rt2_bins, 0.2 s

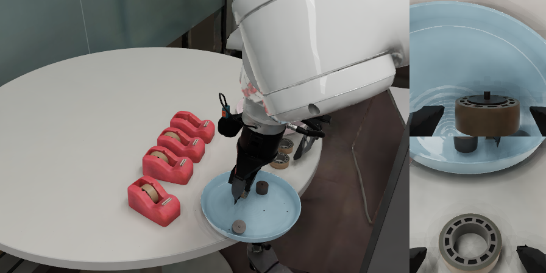R 265 -29 24, 15 75 -64, 98 -20 0, 55. L 313 114 25, 17 -3 -98, -14 -99 0, 55. Camera 192 712 562, 26 -78 -57, -95 -32 0

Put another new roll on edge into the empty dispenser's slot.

0 128 131 124 128 128 128 65 128 128 128 128 128 128 58
